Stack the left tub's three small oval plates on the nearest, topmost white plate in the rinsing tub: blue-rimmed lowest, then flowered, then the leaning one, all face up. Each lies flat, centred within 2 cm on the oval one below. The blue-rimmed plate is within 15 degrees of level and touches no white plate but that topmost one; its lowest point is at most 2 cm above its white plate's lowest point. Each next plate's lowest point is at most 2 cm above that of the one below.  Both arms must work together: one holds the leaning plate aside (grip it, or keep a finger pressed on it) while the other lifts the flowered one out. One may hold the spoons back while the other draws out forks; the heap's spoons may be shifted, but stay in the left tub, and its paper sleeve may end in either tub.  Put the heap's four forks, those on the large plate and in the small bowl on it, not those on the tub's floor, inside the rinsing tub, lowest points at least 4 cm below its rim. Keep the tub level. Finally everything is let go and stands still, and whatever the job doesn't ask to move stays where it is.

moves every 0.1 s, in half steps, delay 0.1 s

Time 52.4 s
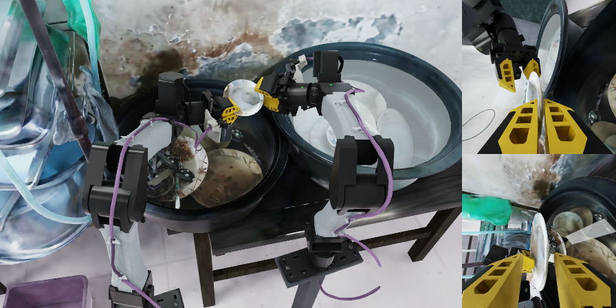C549 R517668448415533541541591510039 L505673435594519529488596476004

R501522519490506499500
R500522515489504501500
R501522513489504501500
R501520513489504501500
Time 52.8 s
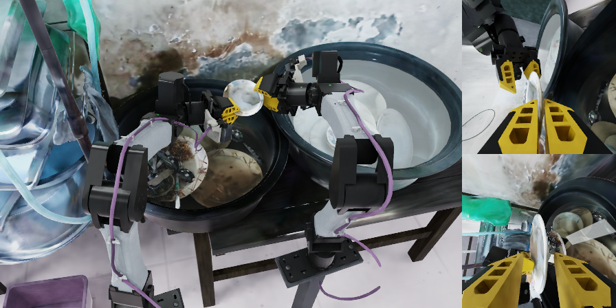C549 R517668448415533541540591510039 L505673435594519529488596476004

R501520513489504501500
R501520513489504501500
R501520513489504501500
R501520513491504502500
R501520513492504500500
R501522511490504499500
R501522511490504499500
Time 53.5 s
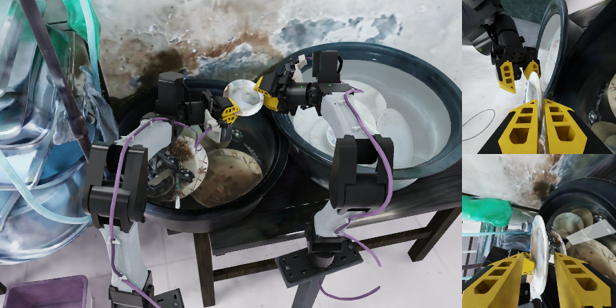C549 R517668448415533542540591510039 L505673435594519529488596476004

R501522511490504499500
R501522511490504499500
R501522511490504499500
R501522511490504499500
R501520511490504499500
R500514506494504500500
R503508505
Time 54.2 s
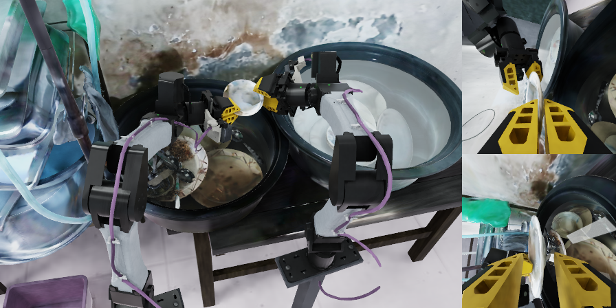C549 R517670449415534541540591507039 L505673435594519529488596476004

R503506505
R503502505
R503502505
R503502505
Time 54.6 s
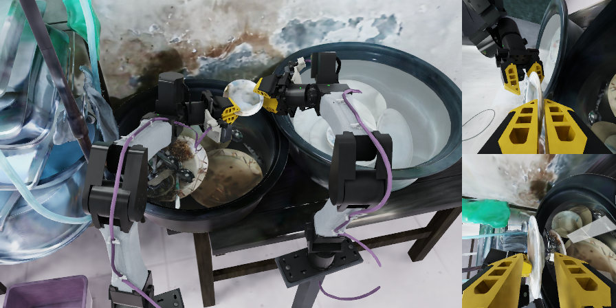C549 R517670449415534541539592506039 L505673435594519529488596476004

R503502505
R503502505
R503502505
R503502505
R503504503
R501502502
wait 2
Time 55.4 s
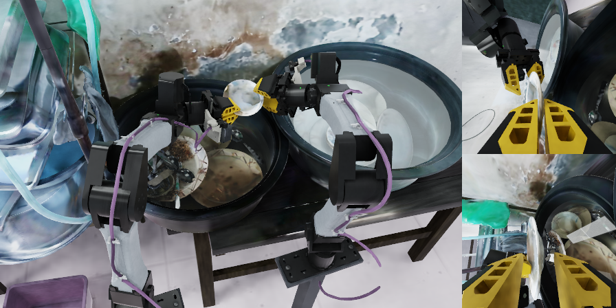C549 R517670449416534541540592506039 L505673435594519529488596476004

hold
R500500500500500500461
R500500500500500500461
R500500500500500500486
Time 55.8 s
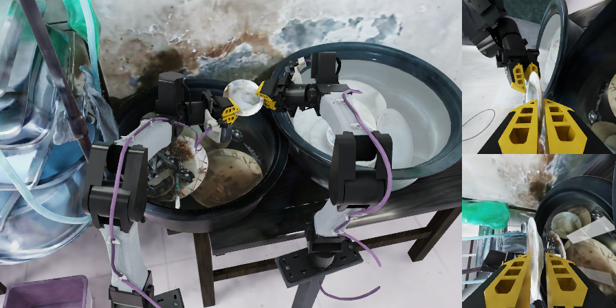C549 R517670450416534542540591505003 L505672435594519530488596477004

hold
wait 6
L500500500502500501537
L500500500502500499537
L500500500502500499523
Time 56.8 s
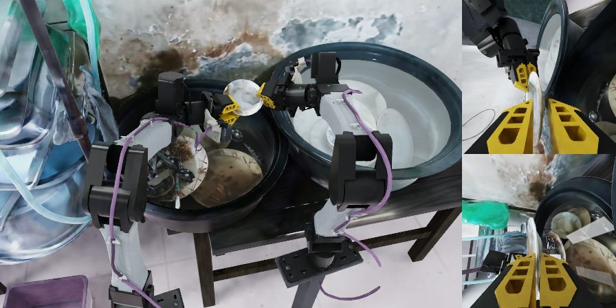C549 R517670450416534542540591506003 L505672435594519530488597477039

hold
L492510493496500501500
L482518489493500502500
R515498498497502497498 L458512480493500502500
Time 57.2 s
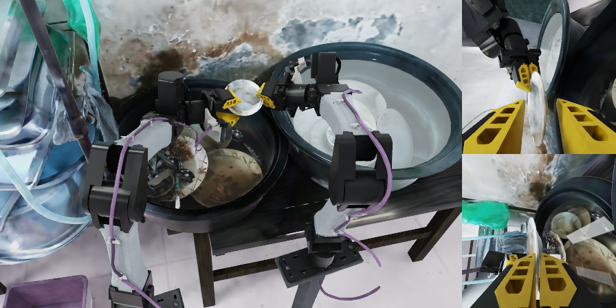C549 R517670450416534542540591506003 L505672436594518530488597479039

R530500498495506496498 L434508470491500502500
R571504498490514491498 L409494455489492495500
R607504498487522488498 L394474440491484487500
R638506496484530483498 L397462422485468473500
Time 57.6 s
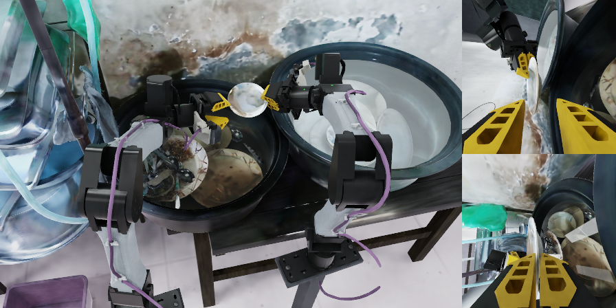C549 R526673450420539546543590498003 L494674433592519535491596473039

R646512490481530480498 L402456420478452462500
R638520484477528479498 L408458421472442454500
R631524480476524481498 L407454433470434452500
R615520475476520483498 L403464441463428450500
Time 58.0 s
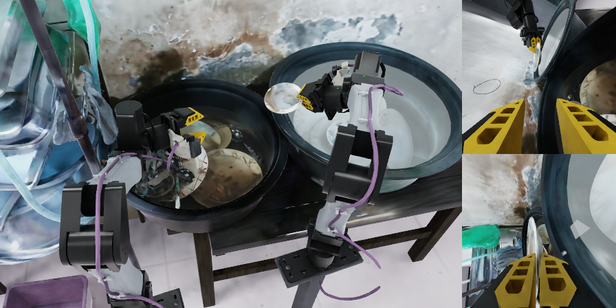C549 R550675451434550557549585481003 L480670419583509555515591461039

R607516477477520485498 L400480442455426447500
R594512477481516486498 L398490441453424447500
R588512477482516489498 L394500442452424444500
R581512480482516489498 L392506440450424444500
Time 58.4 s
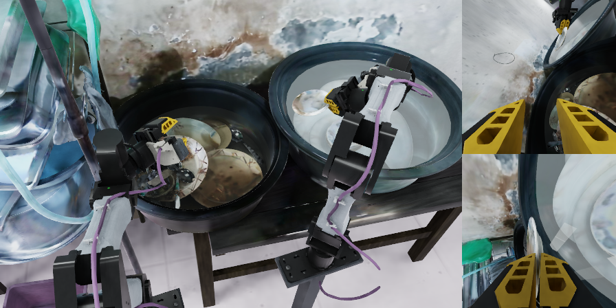C549 R567678450445559559552579468003 L467662408563502578548578460039

R576512482482516489498 L391510439448424443500
R576512491487518488498 L391524437444424442500
R580514498489520487498 L392534435440424441500
R577518499489522487498 L391530431442424442500
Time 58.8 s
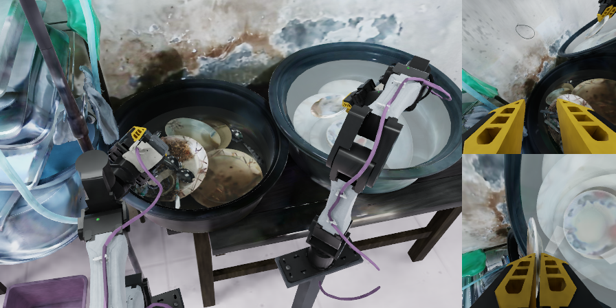C549 R579681449455566560552574458003 L453658397533505594577557470039

R577518499489522487499 L395526424446424443500
R567524499489520488498 L402536422442428440500
R557530498488520490498 L411542420443432438500
R552530499488520492498 L416540415447434439500
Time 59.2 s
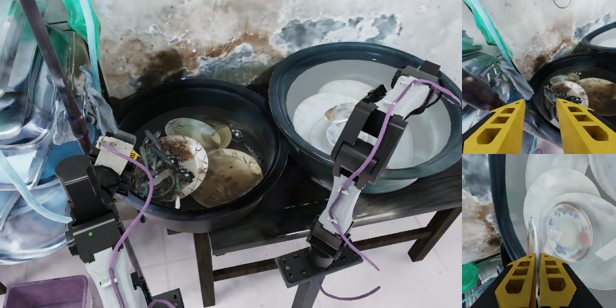C549 R588686448464572559552568449003 L437656387501522598595530492039

R548530499488520492498 L419540414447434439500
R540528497489518495499 L432540418452442442500
R531524494490514497498 L449536423457452446500
R523520492492512500498 L481534443469470458500
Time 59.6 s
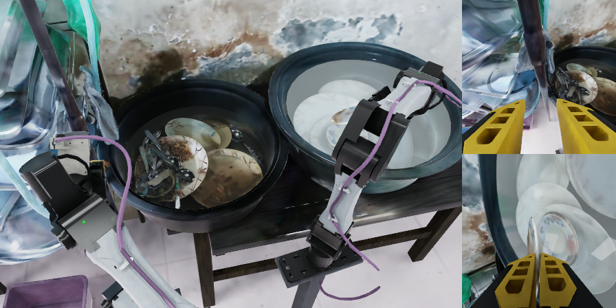C549 R593689449471575559552564444003 L420656375473545585596508526039

R521518492494510500498 L503528459480484469500
R519516493494510500499 L519524476487498480500
R515514492493508502498 L521516483493502488500
R506508495496504505498 L517506490499502496500
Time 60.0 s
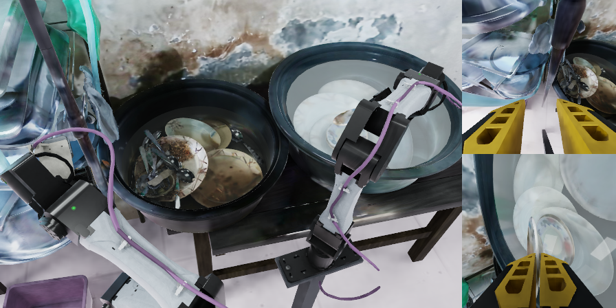C549 R594689449473576559551563442003 L418659371472555579594499534039

R496506499498500506499 L517502492502502501500
R496506499498500506499 L516500494
R496504499498502506498 L514500494
R499504498498502506498 L512502493
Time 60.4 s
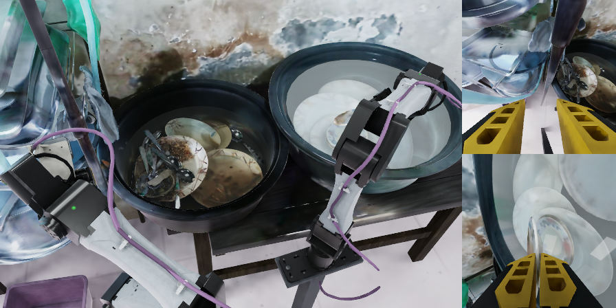C549 R594690449473576559551563442003 L419659371472555579594498534039

R499506498498502506499 L512502493
R499506498498502506499 L512502493
R499506498498502506498 L512502493
R499504498498502506499 L512502493
R499504498498502506498 L512502493
R499504498498502506499 L510504495
R499504498498502506499 L507508498
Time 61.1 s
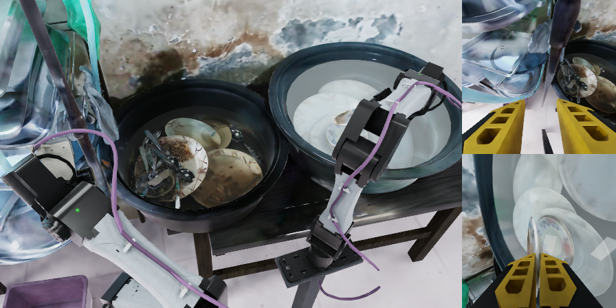C549 R594690449473576559551563442003 L420658370471554579594500534039

R499504496498502506499 L506510500
R499504498498500506498 L504510499
R497504497 L504510499
R497504497 L504510499
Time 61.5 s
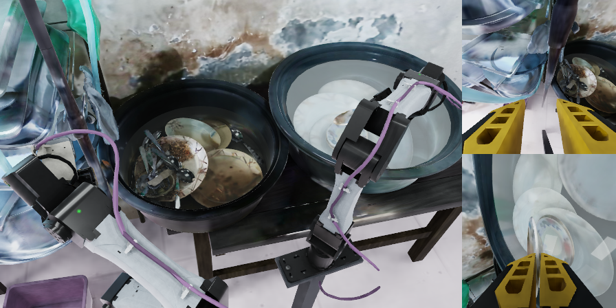C549 R594690449473576559550563441003 L420658370471554580594500534039

R497502497 L504510499
R497502497 L504510499
R497502497 L504510499
R497502497 L504510499
R494506498500500506499 L504510499
R491512502502500507499 L504510499
R489530503502500507499 L504510499
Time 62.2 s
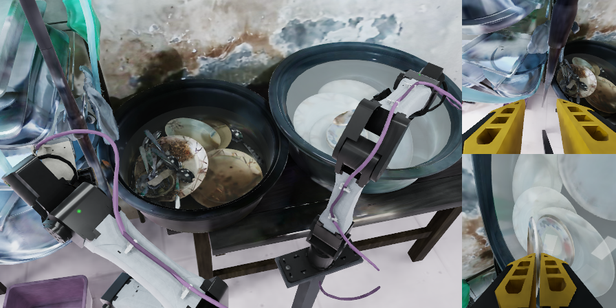C549 R594691449472576559550564441003 L420658370471554579594500534039

R491540508 L504510499
R495532511 L504510499
R496520515508500502499 L502508499
R498506514508498502499
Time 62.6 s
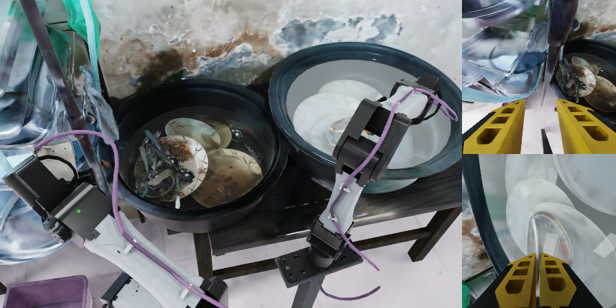C549 R593697449471576559547565440003 L420659370473555579594498533039

R497500512506498502498
R500500508502500499499
R503502503
hold
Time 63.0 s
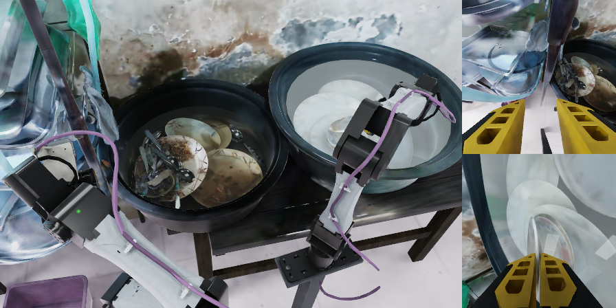C549 R593698450471574560547566442003 L421659370473555579594498533039

hold
hold
hold
R503506497499500498509
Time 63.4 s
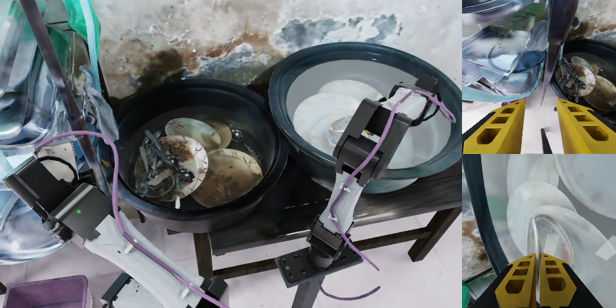C549 R593698450471574560548566442003 L420659370473555579594498533039

R508512494
R509518490
R509524490501498498500
R509522492
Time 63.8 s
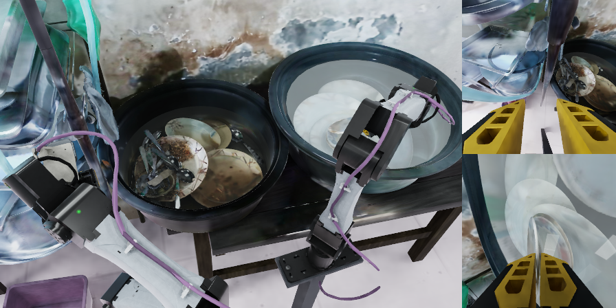C549 R593700449470575560547566441003 L420659370473555579594499533039

R510520493
R509516492
R509514492
R509512492497500497519
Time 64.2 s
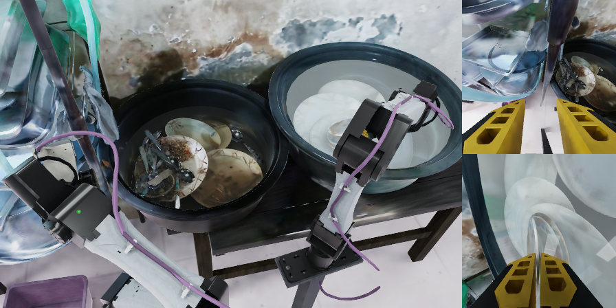C549 R593701449470573561547567443003 L420659370473555579594499533039

R509512492497500497520
R509510492497500497511
R509508492
R508506494
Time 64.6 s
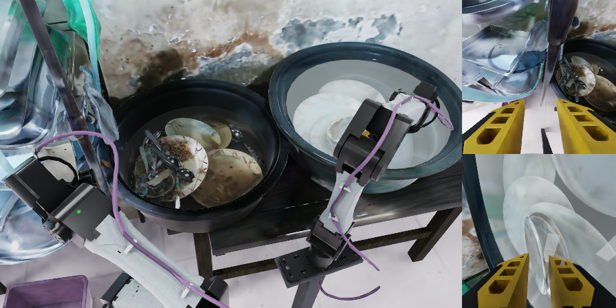C549 R593702449469573561547567443022 L420659370473555579594499533039

R510506495
R510506495
R508506494
R508506494
R506506495497500497500
R506506495
R506506495
R506506495
R506506495
R506506495
R506504495
R503504497
R503502497
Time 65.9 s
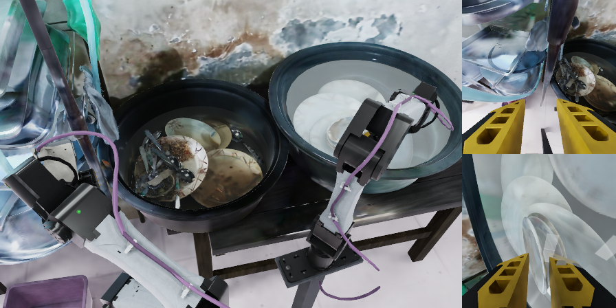C549 R593703449470574560548566442022 L421659370473555579594499533039

hold
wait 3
R501484488
R504470478499502498500
R502444465499498498500
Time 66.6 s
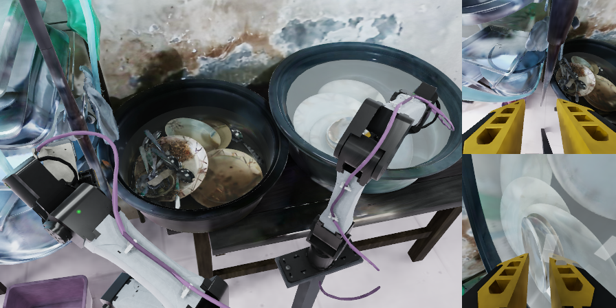C549 R594703448470575559547565441022 L421659370473555579594499533039

R499418460499494496500
R477380464498482487505
R453360468493470479505
R412376458490464478500
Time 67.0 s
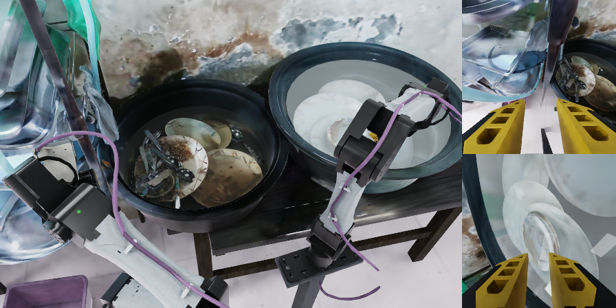C549 R596691445472577557553562442026 L421659370473555579594499533039

R376406445487462482500
R349452433485466485500
R346476435488470484500
R343494432488472484500
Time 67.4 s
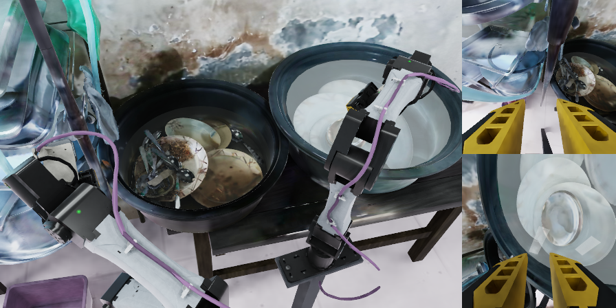C549 R575680440469582548571553455026 L421659370473555579594499533039

R345500432487476486500
R349500433487480486500
R354498435488484484500
R359492440490488485500
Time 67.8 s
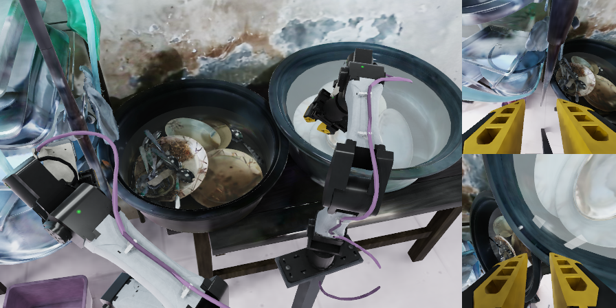C549 R546681431466587536584545470026 L421659370473555579594499533039

R364488446494490486500
R366494451492494485500
R367498457492494483500
R371498456491496481500
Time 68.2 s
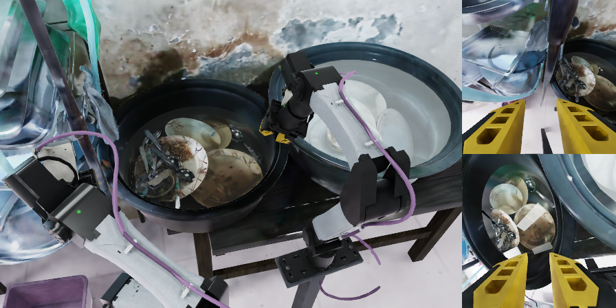C549 R522682421466591524591538483026 L421659370473555579594499533039

R376498454490496476500
R376496454492494479500
R377496456495492480500
R375512464499492487500
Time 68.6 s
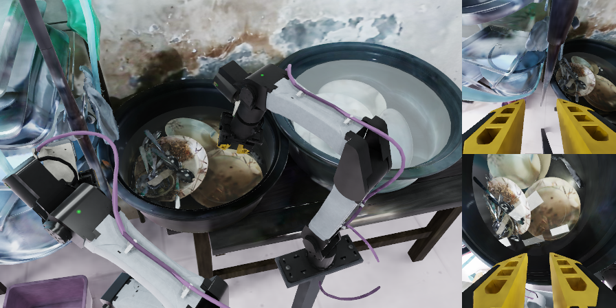C549 R494685412474596513596526497026 L421659370473555579594499533039

R374526468502492492500
R396556470500494492500
R406574473502494492500
R421586477504496495500
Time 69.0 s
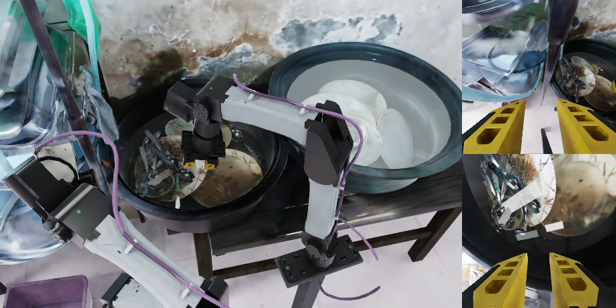C549 R476695405482598506598518506026 L421659370473555579594499533039

R429594478505496497500
R442592479504496499500
R447582483504498499500
R459552492
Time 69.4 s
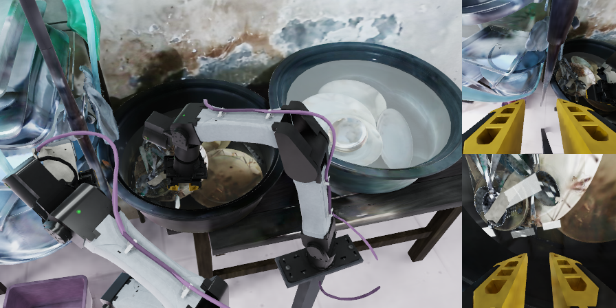C549 R467711400485599503598514511026 L421659370473555579594499533039

R470530497505502504500
R484512499506504502500
R492506500506504502500
R497506497502502499500
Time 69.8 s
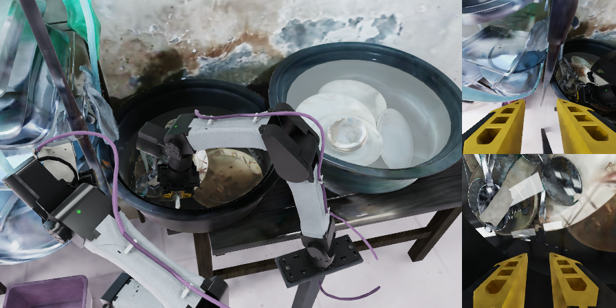C549 R463714400483598504598517512026 L421659370473555579594499533039

R498506493498502499500
R500504494
R500504494
R500504494
R500504494
R500504494
R500504494
R500504494
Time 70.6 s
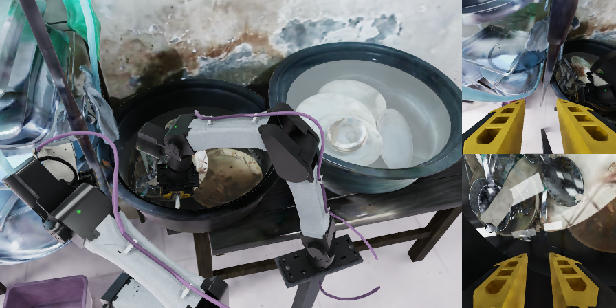C549 R463715400483598504598517512026 L421659370473555579594499533039

R500502494
R501502496
R501502498
hold
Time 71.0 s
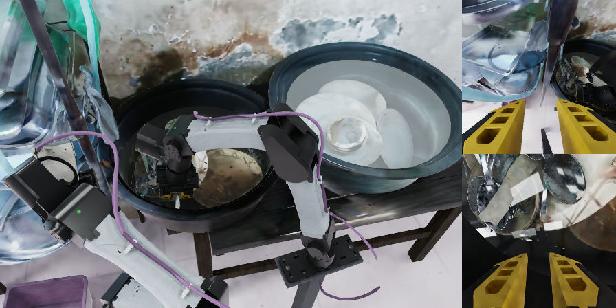C549 R463715399483598504598516511026 L421659370473555579594499533039

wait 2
R500498500503498503500
R499496502504496507500
R500514506505496510500
R496522513508496515500
